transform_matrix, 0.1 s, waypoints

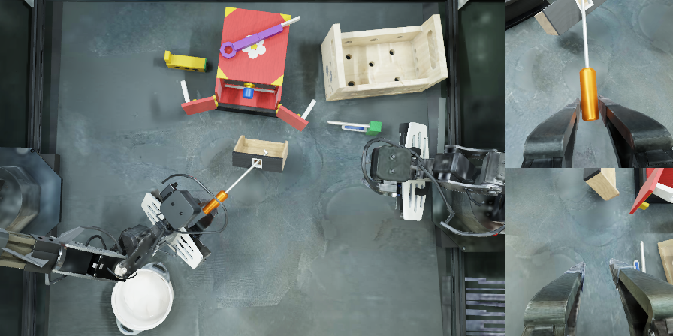R 48 -202 177, 5 61 -79, 100 -8 1, 22. L -16 72 94, 40 -65 -64, -72 -66 21, 17. Camera 3 4 952, 7 -2 -100, 0 -100 2
right matrix: 0.059 0.997 0.055 0.048 0.788 -0.080 0.610 -0.202 0.613 0.007 -0.790 0.177; gripper: 0.022
left matrix: 0.561 -0.725 0.400 -0.016 -0.381 -0.655 -0.652 0.072 0.735 0.214 -0.644 0.094; gripper: 0.017

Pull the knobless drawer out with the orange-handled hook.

right matrix: 0.064 0.996 0.055 0.048 0.791 -0.084 0.606 -0.201 0.609 0.004 -0.793 0.177
left matrix: 0.563 -0.724 0.399 -0.016 -0.380 -0.655 -0.653 0.072 0.734 0.216 -0.644 0.094; gripper: 0.000
